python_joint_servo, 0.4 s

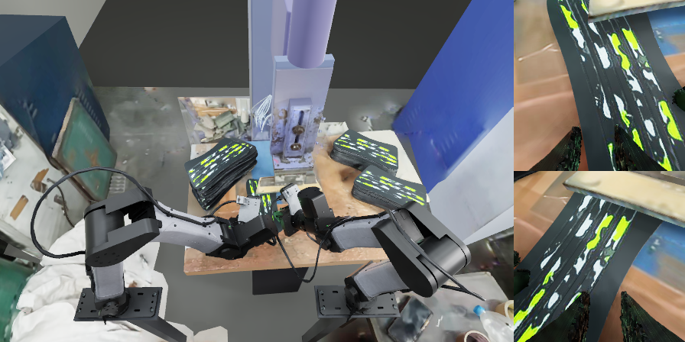R joints 32 80 15 23 -10 5, 249 -121 16, 53 53 -66, 58 -80 -17, 25. L joints -71 109 54 -4 -37 -52, 226 -39 15, 70 -20 -69, -19 -98 9, 25. Camera -176 -43 853, 57 -1 -82, -1 -100 0
right.servo_j([0.567, 1.399, 0.262, 0.410, -0.172, 0.089])
right.gripper.move(0.025)
left.servo_j([-1.244, 1.908, 0.943, -0.062, -0.652, -0.903])
left.gripper.move(0.025)

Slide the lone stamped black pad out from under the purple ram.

right.servo_j([0.589, 1.309, 0.207, 0.328, -0.205, 0.069])
right.gripper.move(0.024)
left.servo_j([-1.309, 1.928, 0.981, -0.129, -0.628, -1.026])
